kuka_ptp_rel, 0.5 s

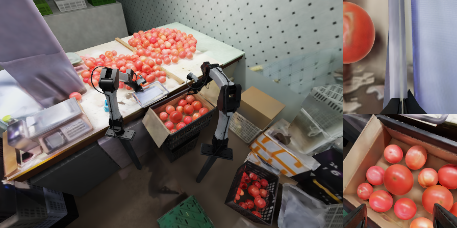R joints 22 107 102 -72 -38 -47, 325 -104 216, -7 64 -77, 95 -20 -25, 66. L joints 7 111 69 -22 26 45, 440 324 48, 44 -38 -81, -69 -72 -3, 3. Camera -435 -122 891, 61 12 -78, 20 -98 0

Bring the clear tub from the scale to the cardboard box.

R: GRIP(66.2)
L: PTP_REL {A1 -0.05, A2 0.09, A3 0.06, A4 -0.19, A5 0.03, A6 -0.04}
L: GRIP(0.0)
